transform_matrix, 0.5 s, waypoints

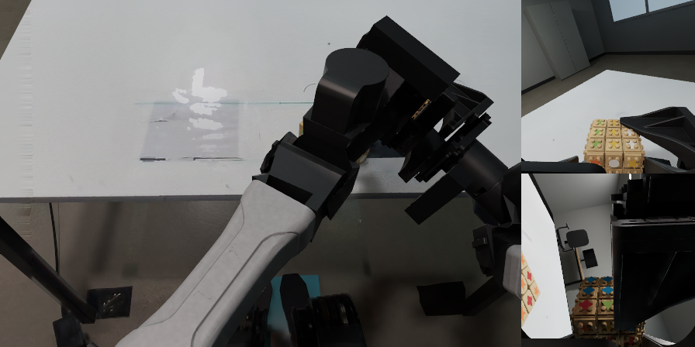R 561 -189 189, 74 64 23, -5 -28 96, 62. L 535 -138 216, 73 -67 -12, -68 -69 -25, 73. Camera 110 48 629, 59 0 -81, -2 -100 -1
right matrix: -0.674 -0.053 0.737 0.561 0.718 -0.281 0.636 -0.189 0.173 0.958 0.227 0.189; gripper: 0.062
left matrix: -0.086 -0.675 0.732 0.535 -0.262 -0.694 -0.671 -0.138 0.961 -0.250 -0.117 0.216; gripper: 0.073

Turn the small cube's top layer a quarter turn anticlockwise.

right matrix: -0.674 -0.053 0.737 0.561 0.718 -0.281 0.637 -0.189 0.173 0.958 0.227 0.189; gripper: 0.021
left matrix: -0.040 -0.678 0.734 0.539 -0.282 -0.697 -0.659 -0.141 0.959 -0.233 -0.163 0.197
